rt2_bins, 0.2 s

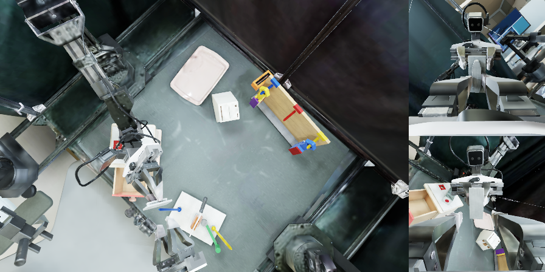R -178 -40 354, 33 89 -30, 74 -5 67, 41. L -154 17 331, -35 -89 31, -73 5 -68, 13. Camera -29 -15 885, 11 10 -99, 69 -72 0

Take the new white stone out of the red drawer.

0 129 133 127 132 127 125 78 128 128 128 128 128 128 255
